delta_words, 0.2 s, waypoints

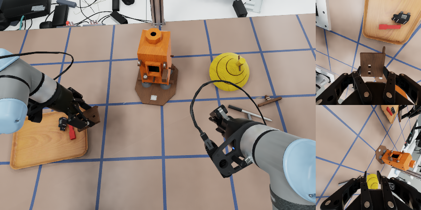R 138 547 194, -20 83 52, -52 -54 66, 36. L -270 644 261, 39 92 -7, -34 22 91, 72. Camera 798, -5 91 42, 100 5 0

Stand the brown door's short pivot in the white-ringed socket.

R left 24 up 6 tipaway 3 ccw 2 tipleft 2 close 1 L right 18 up 6 away 1 tipnear 1 ccw 2 close 40
